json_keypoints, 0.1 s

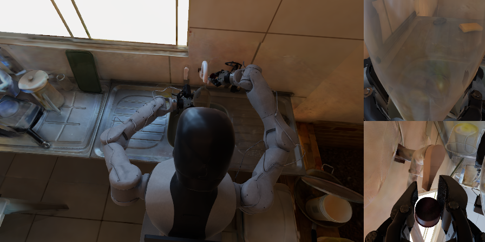R 625 -84 231, 43 66 -62, -90 33 -27, 26. L 519 -45 146, 22 -98 0, -98 -22 0, 102. Camera -122 36 1106, 47 2 -88, 9 -100 2
{"right": {"points": [573.9, -162.5, 305.2, 646.3, -91.4, 237.1, 604.5, -76.0, 224.4]}, "left": {"points": [493.2, 72.0, 146.3, 459.5, -58.3, 146.1, 578.6, -32.0, 145.7]}}

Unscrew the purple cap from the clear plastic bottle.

{"right": {"points": [579.1, -154.5, 301.5, 639.3, -78.3, 230.3, 621.2, -71.6, 225.0]}, "left": {"points": [493.2, 72.1, 146.3, 478.7, -54.0, 146.0, 559.5, -36.2, 145.8]}}
